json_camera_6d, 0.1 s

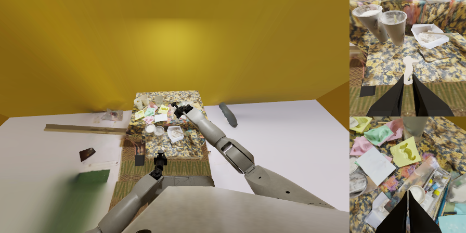R 4 -30 937, -48 9 87, 63 -66 42, 3. L -106 322 842, 4 -33 94, 100 6 -3, 19. Base. Camera 969, 0 -54 -84
{"right": {"position": [0.004, -0.030, 0.937], "rotation": [-0.610, -0.749, -0.259, 0.627, -0.656, 0.420], "gripper": 0.003}, "left": {"position": [-0.106, 0.322, 0.842], "rotation": [0.043, -0.944, -0.327, 0.998, 0.055, -0.028], "gripper": 0.019}, "base": [0.000, 0.000, 0.000]}

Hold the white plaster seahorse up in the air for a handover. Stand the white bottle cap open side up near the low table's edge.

{"right": {"position": [0.020, -0.013, 0.928], "rotation": [-0.629, -0.731, -0.264, 0.602, -0.673, 0.430], "gripper": 0.000}, "left": {"position": [-0.098, 0.319, 0.841], "rotation": [0.097, -0.938, -0.332, 0.989, 0.129, -0.076], "gripper": 0.013}, "base": [0.000, 0.000, -0.001]}
